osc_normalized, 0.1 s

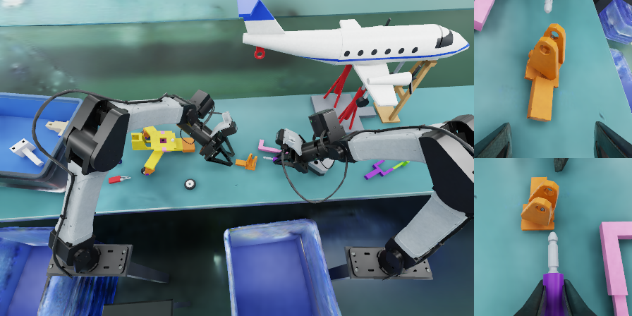R 293 -124 35, 11 75 -65, 98 -18 -4, 12. L 306 29 30, -39 -74 -55, -86 8 50, 59. Camera -85 -3 714, 49 1 -87, 1 -100 -1

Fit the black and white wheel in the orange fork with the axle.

[-0.002, 0.003, 0.004, 0.004, -0.007, -0.007, 1.00, -0.028, 0.045, 0.005, 0.117, -0.038, -0.005, -0.43]
